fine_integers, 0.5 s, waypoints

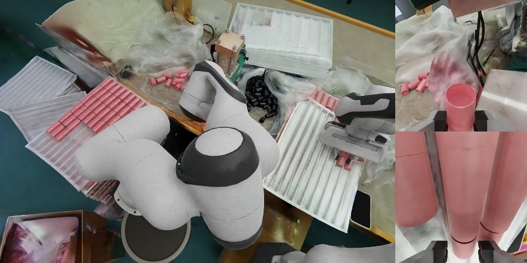R 437 -288 81, -57 -16 -80, 3 -98 18, 29. L 377 294 114, 51 58 -63, 47 -81 -36, 24. Camera -94 26 862, 38 24 -89, 54 -84 0
43670,-28791,8084,28211,-461,-8897,2913,37670,29443,11421,-24007,-4369,-9109,2380

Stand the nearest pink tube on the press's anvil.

43682,-28826,8079,28164,-476,-8867,1832,37677,29441,11430,-24005,-4371,-9112,2149
